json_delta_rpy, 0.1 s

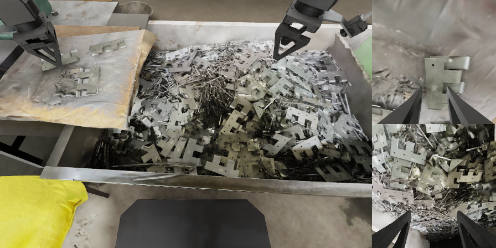R 588 -214 245, 5 7 -100, -85 52 -1, 66. L 602 377 207, -1 0 -100, 90 44 -1, 34. Base. Camera 219 23 503, 51 0 -86, 0 -100 0

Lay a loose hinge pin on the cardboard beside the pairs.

{"left": {"grip": 0.35}}
